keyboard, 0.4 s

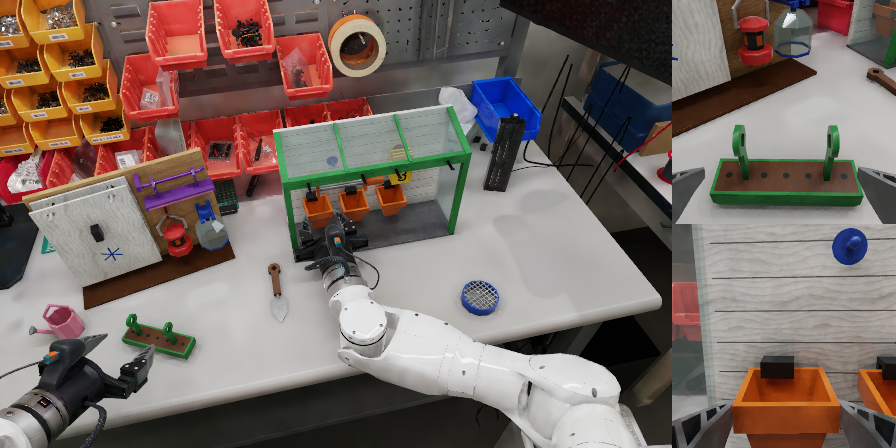R -56 699 676, -27 1 96, 96 1 27, 55. L -369 681 377, 23 47 85, 96 0 -26, 82. Camera 774, -3 73 69, 100 3 0

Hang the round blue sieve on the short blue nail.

R> d2 f1 s1 z15
